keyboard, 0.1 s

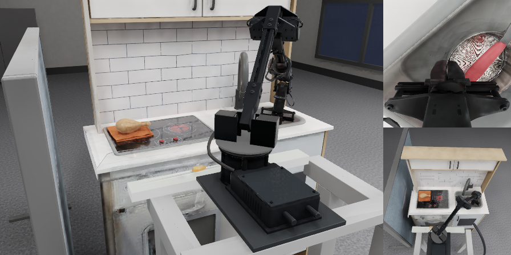R 254 353 930, -8 100 0, -97 -8 24, 5. Camera 391, 0 36 93, 100 0 0

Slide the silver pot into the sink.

> f2 w1 x5
